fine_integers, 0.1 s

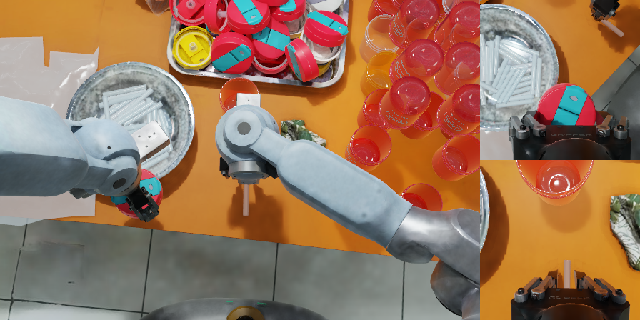R 408 7 28, -1 1 -100, 3 -100 -1, 25. L 350 194 125, 1 0 -100, -78 -63 -1, 81. Camera 171 4 1228, 22 1 -98, 5 -100 0
40793,689,2844,-31327,-484,142,2468,34981,19352,12482,-28336,13483,-90,8149

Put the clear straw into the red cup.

40922,395,2484,-31422,-570,40,2460,34976,19354,12481,-28328,13473,-81,6822
